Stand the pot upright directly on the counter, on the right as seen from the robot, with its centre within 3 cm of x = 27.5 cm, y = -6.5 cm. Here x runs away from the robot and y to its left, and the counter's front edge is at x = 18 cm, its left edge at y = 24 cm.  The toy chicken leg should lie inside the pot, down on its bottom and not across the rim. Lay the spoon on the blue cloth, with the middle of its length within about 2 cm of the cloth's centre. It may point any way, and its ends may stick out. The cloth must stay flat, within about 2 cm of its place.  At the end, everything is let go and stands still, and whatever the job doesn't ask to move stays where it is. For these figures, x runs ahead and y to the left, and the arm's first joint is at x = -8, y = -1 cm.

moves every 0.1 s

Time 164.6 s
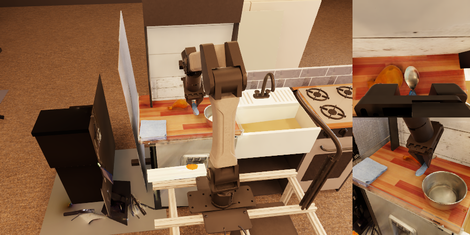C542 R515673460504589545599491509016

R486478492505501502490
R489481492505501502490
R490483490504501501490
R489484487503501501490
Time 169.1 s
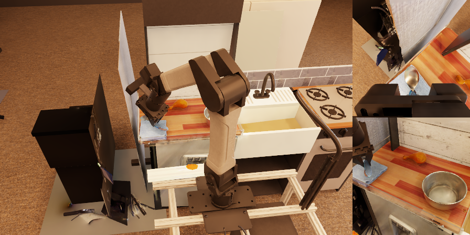C542 R476674433465586536560491579016

R497514499497498499490
R497512499498498499490
R497511500498498500490
R497511500498497500490
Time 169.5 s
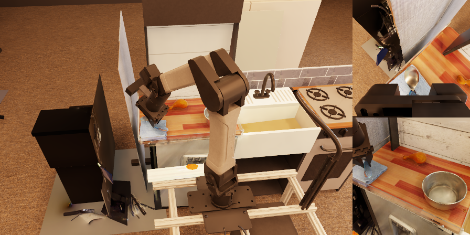C542 R476674433465586536560491580016

R498511500498498499490
R499509499
R499504500
hold
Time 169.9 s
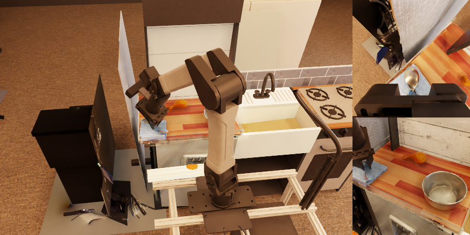C542 R476677433465587534559492580016

hold
hold
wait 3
R499499501500500501526
R499499501500500501526
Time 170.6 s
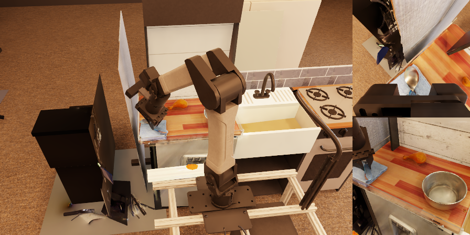C542 R476677432465587534558493581028

R499499501500500500523
hold
hold
hold
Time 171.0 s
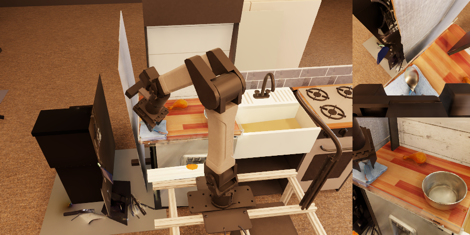C542 R475677432465587533558493581040

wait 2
R499485503
R499471505
R500462511503501502512
R501459516505502503512
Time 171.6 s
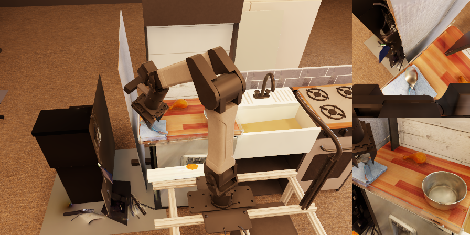C542 R475672433467589531558494581050

R504466515507509504506
R507472516509517505500
R510479516510523506500
R513484515510527505500
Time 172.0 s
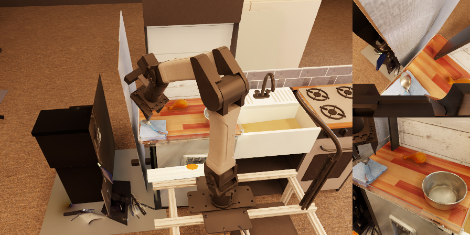C542 R475665437466585541567491574052

R517490511508529504500
R520496508506529504500
R519497507507530504500
R519496507507530504500
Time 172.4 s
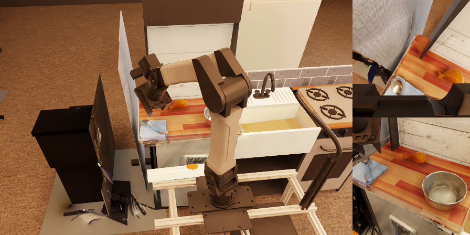C542 R478665441476581554584489553052

R519495508508530505500
R518495508508529505500
R517495506508529505500
R516495506509529505500
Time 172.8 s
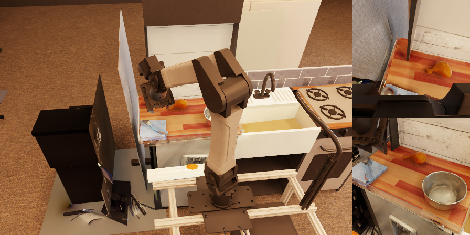C542 R482665444489576564595490529052

R515495506509529505500
R516497506509529505500
R517498507509529505500
R516500507508529505500
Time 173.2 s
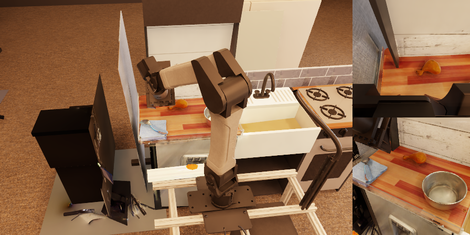C542 R485663447503570571600493502052

R516503506508529504500
R515504507508529504500
R514501508508529504500
R513497511509529505500
